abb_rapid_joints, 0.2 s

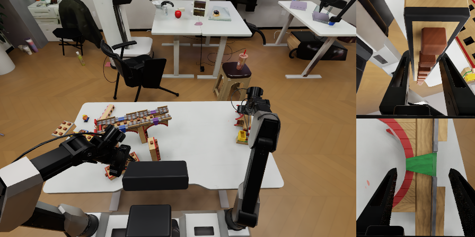R joints -14 135 -116 38 -10 -1, 518 -496 94, 52 -30 -80, -32 -93 14, 60. L joints -38 90 -69 49 -13 -112, 191 124 157, 14 -34 -93, 93 -28 24, 31. Camera -86 -54 804, 62 -4 -78, -4 -100 1
T_ROB_R: MoveAbsJ [-14.5,135.3,-116.4,37.7,-10.1,-1.3], vmax, fine, tool0;
T_ROB_R: g_MoveTo 59.5;
T_ROB_L: MoveAbsJ [-37.5,90.2,-69.3,48.6,-13.3,-111.6], vmax, fine, tool0;
T_ROB_L: g_MoveTo 31.2;

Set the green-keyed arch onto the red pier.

T_ROB_R: MoveAbsJ [-14.8,137.3,-117.3,37.1,-9.9,-1.0], vmax, fine, tool0;
T_ROB_R: g_MoveTo 58.1;
T_ROB_L: g_MoveTo 0.0;
